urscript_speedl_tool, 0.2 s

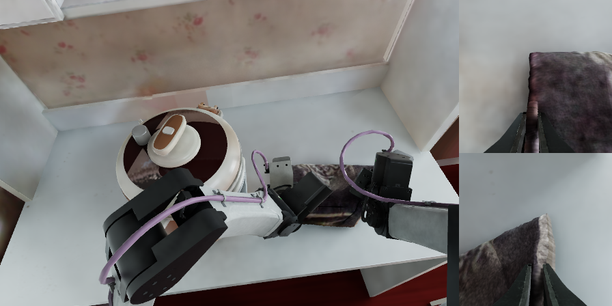R 308 636 348, 30 67 68, 85 14 -51, 9. L 75 651 343, 3 69 72, 100 -9 3, 9. Camera 691, -7 81 58, 100 9 0

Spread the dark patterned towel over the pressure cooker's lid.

speedl(in_tool([0.004, 0.001, 0.001, 0.01, 0.00, -0.01]), a=5) # right
rq_move(255) # right
speedl(in_tool([0.005, 0.006, -0.003, -0.02, -0.01, -0.01]), a=5) # left
rq_move(255) # left
